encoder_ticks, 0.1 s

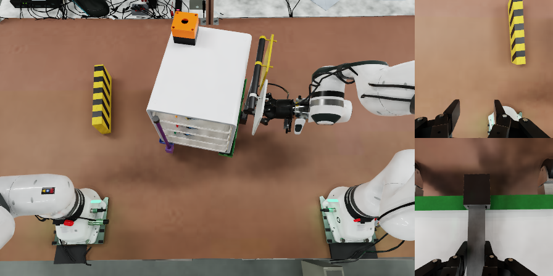R joints 64 5 -33 -154 126 120 20, 359 -137 162, 21 92 -34, -98 22 -1, 25. L joints 2 -41 12 -126 9 84 11, 297 654 476, 0 0 -100, 2 -100 0, 50. Camera -98 20 1039, 36 0 -93, -1 -100 -1
2774,2106,1673,294,3477,3418,2278,25,2069,1579,2181,619,2146,3009,2176,50

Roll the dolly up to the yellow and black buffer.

2790,2134,1687,330,3496,3424,2298,0,2069,1579,2181,619,2146,3009,2175,50
